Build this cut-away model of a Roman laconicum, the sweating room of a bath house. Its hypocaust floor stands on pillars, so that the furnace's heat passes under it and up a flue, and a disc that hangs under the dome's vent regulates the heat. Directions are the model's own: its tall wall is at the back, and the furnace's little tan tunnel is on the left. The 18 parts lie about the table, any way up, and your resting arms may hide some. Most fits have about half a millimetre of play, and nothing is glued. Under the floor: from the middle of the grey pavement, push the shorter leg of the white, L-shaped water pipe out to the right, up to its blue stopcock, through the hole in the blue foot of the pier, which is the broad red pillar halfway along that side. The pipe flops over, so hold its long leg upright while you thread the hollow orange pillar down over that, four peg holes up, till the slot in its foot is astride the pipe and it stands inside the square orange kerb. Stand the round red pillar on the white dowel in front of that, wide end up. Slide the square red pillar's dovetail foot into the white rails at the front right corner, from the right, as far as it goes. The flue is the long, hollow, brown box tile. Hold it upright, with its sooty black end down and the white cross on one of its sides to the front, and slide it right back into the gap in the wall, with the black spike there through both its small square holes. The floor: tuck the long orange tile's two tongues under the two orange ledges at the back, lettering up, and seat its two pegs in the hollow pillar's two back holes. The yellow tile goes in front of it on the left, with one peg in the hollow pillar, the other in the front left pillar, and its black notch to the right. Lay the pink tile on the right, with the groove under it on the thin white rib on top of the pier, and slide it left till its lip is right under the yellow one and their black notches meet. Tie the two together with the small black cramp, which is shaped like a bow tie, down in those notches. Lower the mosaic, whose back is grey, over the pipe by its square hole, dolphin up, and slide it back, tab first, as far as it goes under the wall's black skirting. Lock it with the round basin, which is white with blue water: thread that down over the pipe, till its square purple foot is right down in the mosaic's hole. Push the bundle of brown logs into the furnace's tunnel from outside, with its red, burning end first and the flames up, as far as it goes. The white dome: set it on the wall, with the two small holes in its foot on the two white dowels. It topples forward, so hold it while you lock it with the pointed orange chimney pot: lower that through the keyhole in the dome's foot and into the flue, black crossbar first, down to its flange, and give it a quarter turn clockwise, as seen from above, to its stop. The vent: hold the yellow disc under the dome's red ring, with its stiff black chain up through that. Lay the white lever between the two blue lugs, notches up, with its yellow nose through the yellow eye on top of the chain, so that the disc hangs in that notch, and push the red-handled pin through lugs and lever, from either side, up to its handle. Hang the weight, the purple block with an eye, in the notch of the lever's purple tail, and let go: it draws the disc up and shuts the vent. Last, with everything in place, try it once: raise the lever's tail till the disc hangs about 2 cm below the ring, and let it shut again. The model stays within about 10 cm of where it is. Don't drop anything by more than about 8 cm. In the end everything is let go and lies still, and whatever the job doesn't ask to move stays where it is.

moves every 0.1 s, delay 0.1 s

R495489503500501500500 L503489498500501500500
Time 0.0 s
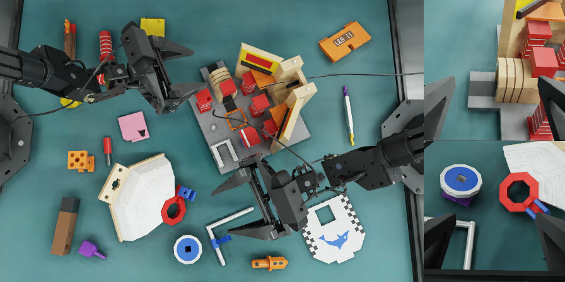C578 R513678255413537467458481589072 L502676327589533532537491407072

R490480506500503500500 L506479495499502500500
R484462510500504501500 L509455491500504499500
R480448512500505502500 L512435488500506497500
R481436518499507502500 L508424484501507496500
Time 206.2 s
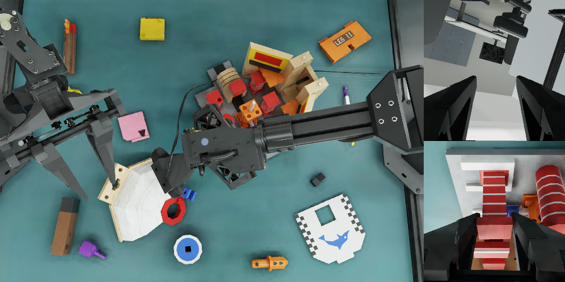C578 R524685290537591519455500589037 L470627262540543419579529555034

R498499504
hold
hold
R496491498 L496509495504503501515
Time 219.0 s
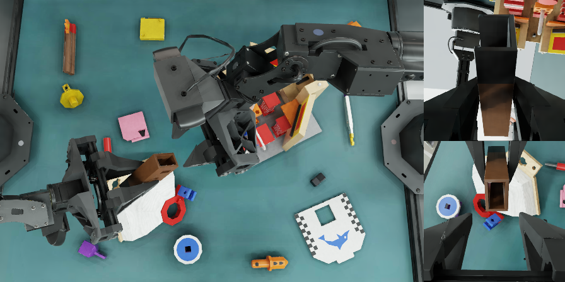C578 R496633276443574465464516592042 L485649269585546526464514592023

L503498498
L502499498
L503499498
L503498499
L503498498
L503498498
L502499499
L503498498
L503498499
L503498498
L503498498
L503498498
L503498498
L503498498
L503498498
L503498499
L502497498
L502497498
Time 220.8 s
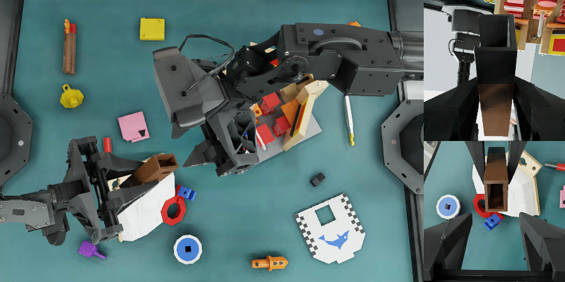C578 R496633276443574465464516592042 L485649269584547526464514592023

L502497498
L502497498
L502497498
L502498499
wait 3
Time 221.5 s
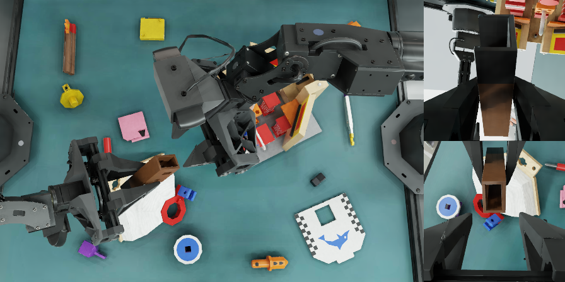C578 R496633276443574465464516592042 L486649268585546526464514592023

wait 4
R494507496500500501500
R490511493500500502500
R489515491500500502500
R493514491
R495515494
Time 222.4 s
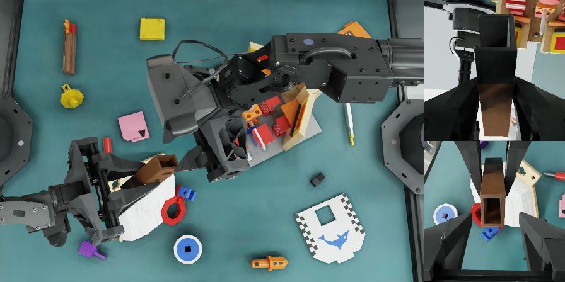C578 R492635274439571465464514592042 L486649268585546526464514592023

R497515496
R497514497
R497513496
R497512496
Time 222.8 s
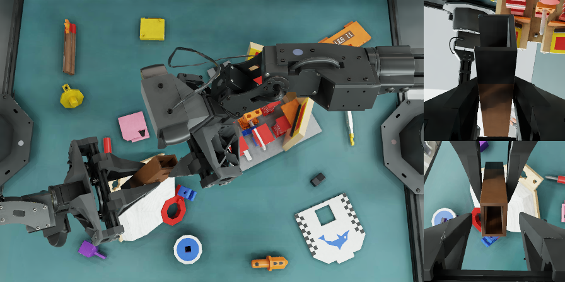C578 R491638273440572465464515592042 L486649268585546526464514592023

R497510496
R497509496
R498506497
R500504497
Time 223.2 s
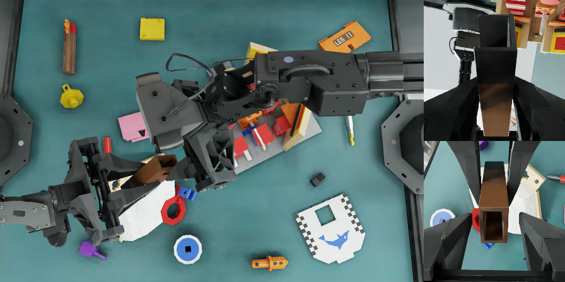C578 R489641272440572465464515592042 L486649268585546526464514592023

R501502499
R501502499
hold
R501502499
R501502499
R501503499
R501502499
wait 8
R500501500500500500460
R500501500500500500460
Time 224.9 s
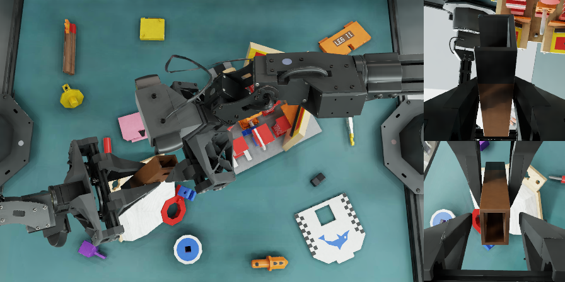C578 R489641272440572465464515592027 L486649268585546526464514592023

R500501501500500500473
R500501500500500500478
R500501500500500500478
R501500500500500500478
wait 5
L500500501500500499515
L499500500501500499515
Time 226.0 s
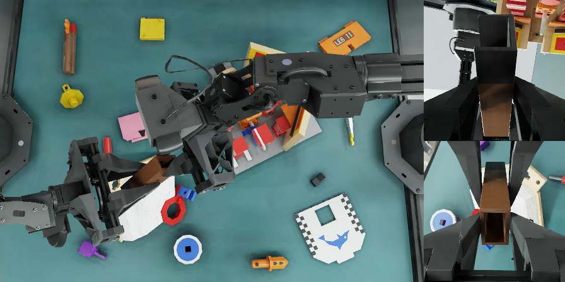C578 R489641271440572465464515592023 L486649268585546526464514592025

L500500500501500500512
L499502501
R499497501 L499502499
R499498501 L499502500
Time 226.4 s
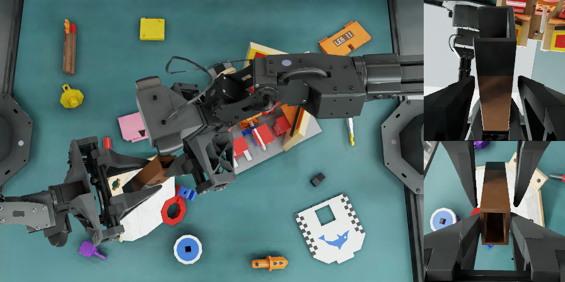C578 R490642271441572465464515592023 L486648268585545526464514592037

R499498501 L499502499
R507500509498505495490 L492498498
R515500518496510490490 L485494496
R528500530494517483490 L479491491
R537496541494523479490 L476489491
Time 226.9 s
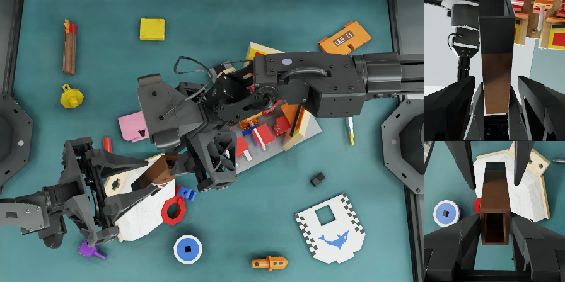C578 R495644275447578467475523594023 L483646267585545527463514592037

R544491547495528477490 L477492492
R546490547496529477490 L479494494
R548491546497530478490 L486499497
R549490545498531479490 L492503500
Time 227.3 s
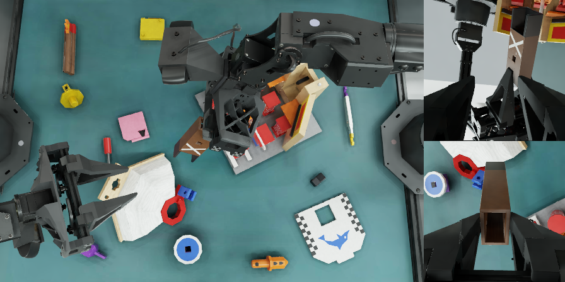C578 R510643290464591478518530594023 L477642265585545526464515592037

R547492541500531481490 L496504501
R546493537501530482490 L497505501
R540497532501527485490 L497505501
R536498527502524487490 L497505501
